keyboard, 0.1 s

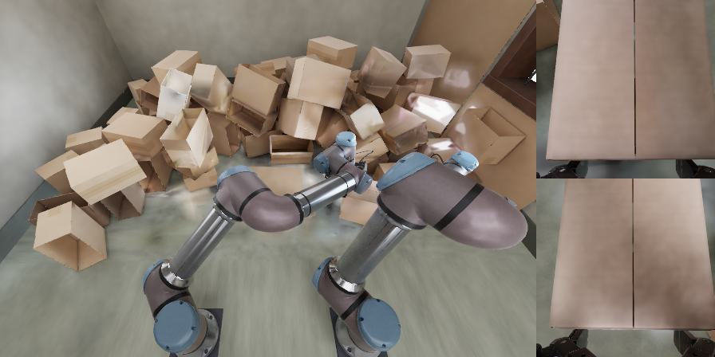R 614 850 577, -19 98 7, 35 0 94, 87. L 353 856 673, 19 98 -7, -35 0 -94, 88. Camera 1046, -2 75 66, 100 3 0

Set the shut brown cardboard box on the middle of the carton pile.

R> a5 w2 x1 L> a5 w3
